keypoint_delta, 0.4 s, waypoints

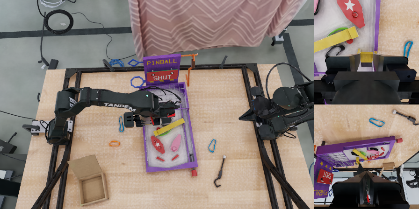R 300 776 312, -72 69 -1, 1 -1 -100, 0. L -54 910 349, -1 99 13, -100 0 -10, 25. Camera 997, -2 90 43, 100 2 0

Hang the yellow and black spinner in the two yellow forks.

R500500500500500500500500500 L500509500505500500492501500
